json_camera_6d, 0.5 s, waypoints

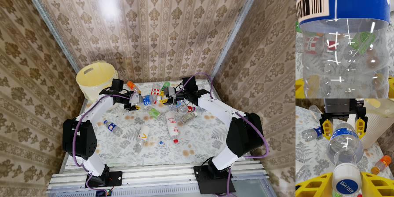R 80 -2 724, -92 14 37, -3 -96 29, 30. L -63 24 788, 70 18 69, 3 96 -28, 62. Camera 823, -3 -62 -78
{"right": {"position": [0.080, -0.002, 0.724], "rotation": [-0.394, -0.256, -0.883, -0.026, -0.957, 0.289], "gripper": 0.030}, "left": {"position": [-0.063, 0.024, 0.788], "rotation": [0.714, -0.216, -0.666, 0.032, 0.960, -0.277], "gripper": 0.062}}

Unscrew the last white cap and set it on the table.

{"right": {"position": [0.088, 0.089, 0.715], "rotation": [-0.652, -0.090, -0.753, -0.235, -0.920, 0.314], "gripper": 0.000}, "left": {"position": [-0.150, -0.039, 0.727], "rotation": [0.867, -0.108, -0.486, 0.076, 0.993, -0.085], "gripper": 0.021}}
